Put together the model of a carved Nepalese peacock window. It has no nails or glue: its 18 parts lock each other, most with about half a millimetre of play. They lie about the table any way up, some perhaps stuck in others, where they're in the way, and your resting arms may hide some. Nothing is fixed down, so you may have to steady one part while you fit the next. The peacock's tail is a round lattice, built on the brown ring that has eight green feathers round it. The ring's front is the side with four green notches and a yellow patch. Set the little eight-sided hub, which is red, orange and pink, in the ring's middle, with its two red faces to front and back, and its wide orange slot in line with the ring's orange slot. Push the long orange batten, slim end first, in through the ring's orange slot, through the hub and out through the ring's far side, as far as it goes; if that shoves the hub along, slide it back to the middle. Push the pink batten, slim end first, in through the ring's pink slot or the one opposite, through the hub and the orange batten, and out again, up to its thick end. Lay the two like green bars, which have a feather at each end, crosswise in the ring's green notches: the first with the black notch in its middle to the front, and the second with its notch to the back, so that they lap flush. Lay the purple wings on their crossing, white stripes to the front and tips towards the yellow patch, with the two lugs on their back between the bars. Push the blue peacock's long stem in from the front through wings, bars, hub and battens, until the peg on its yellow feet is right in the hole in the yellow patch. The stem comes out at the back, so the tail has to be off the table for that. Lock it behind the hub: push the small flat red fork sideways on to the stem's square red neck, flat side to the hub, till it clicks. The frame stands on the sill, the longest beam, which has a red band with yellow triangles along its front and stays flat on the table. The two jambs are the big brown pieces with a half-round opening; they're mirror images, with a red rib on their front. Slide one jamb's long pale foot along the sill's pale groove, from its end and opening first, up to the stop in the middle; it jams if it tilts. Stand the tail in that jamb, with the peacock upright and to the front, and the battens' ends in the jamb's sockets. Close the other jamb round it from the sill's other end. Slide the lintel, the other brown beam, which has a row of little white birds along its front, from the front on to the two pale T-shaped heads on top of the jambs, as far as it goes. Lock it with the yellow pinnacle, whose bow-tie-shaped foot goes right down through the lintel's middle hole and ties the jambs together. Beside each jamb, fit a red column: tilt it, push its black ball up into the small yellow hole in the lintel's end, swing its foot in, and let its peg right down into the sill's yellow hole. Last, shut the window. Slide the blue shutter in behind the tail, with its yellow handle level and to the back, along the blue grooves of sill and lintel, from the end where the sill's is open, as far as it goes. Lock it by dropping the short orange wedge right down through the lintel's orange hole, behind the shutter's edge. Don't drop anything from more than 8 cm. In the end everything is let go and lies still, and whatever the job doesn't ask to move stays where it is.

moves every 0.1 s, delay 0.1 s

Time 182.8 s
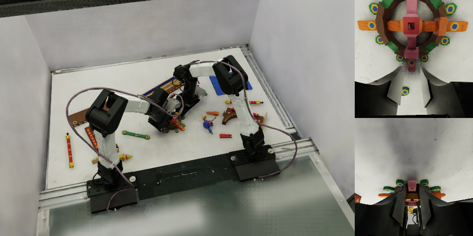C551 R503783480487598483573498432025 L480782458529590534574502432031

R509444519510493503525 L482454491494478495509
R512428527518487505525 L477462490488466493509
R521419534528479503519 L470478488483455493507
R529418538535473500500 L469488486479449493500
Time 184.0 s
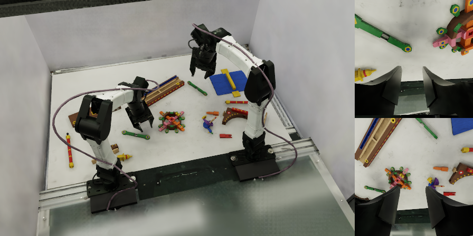C551 R527726496488588545599515497049 L462768449509598516583483553040

R535452521524492485500 L477505500486444500500
R529462519520496488500 L476510501485444501500
R520472518515499491500 L478521501487452502500
R514479517512501494500 L481530500488460503500
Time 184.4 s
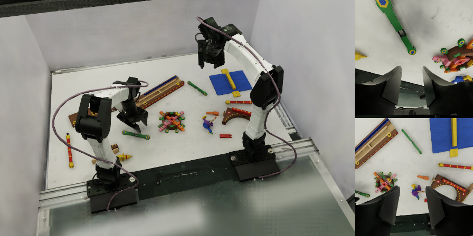C551 R534718497491583555600505507049 L458770450505600509552490585040

R509482517510502497500 L487532498492474503500
R507484517510502498500 L490532496494484503500
R506484517509503499500 L493521499498491502500
R506484517509503500500 L494512502500494502500
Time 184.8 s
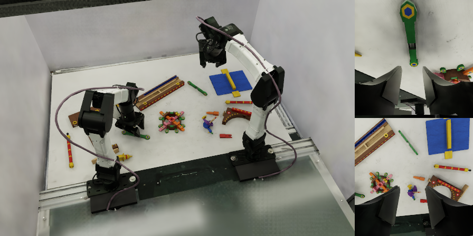C551 R535717498493582557600501509049 L455778449502600500529499596040

R504485516509503500500 L494507501500496502500
R502489512507502500500 L493506499499497502500
R498494508505501501500 L493506497498498502500
R497496505503500501500 L493506496498498502500
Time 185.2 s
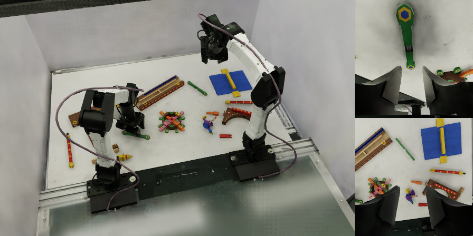C551 R537714501496579562600500507049 L455779451502600502526498596040

R497498502 L493505496
R498499500 L495503497
L497501499
R499500498
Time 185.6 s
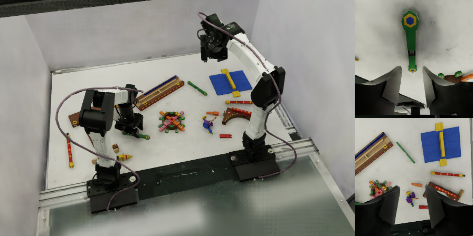C551 R537713502496577564600500506049 L454780450500600501525499597040

R499500498
R499500498
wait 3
R499501498
R499501498
L500504500
L499507500
L499510500
L499510501
